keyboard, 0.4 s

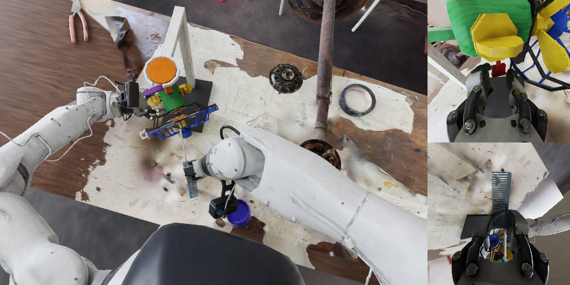R -59 650 103, -49 87 -1, -83 -47 -30, 25. L -135 694 324, 100 3 4, 2 32 -95, 26. Camera 833, 0 96 27, 100 0 0

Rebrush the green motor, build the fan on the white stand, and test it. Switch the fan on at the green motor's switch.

R> d2 f5 s12 x25 L> x26
